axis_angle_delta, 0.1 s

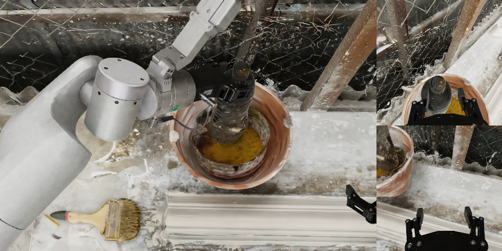R 462 -326 199, 79 20 -58, 26 -97 1, 71. L 626 -77 302, 49 -63 -61, -71 -69 14, 50. Camera 298 -3 856, 40 0 -92, 0 -100 0

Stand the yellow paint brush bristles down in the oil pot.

left position: -1.6 2.8 -0.1; rotation: 0.41 -0.07 -0.91 2.2; gripper: 5.1
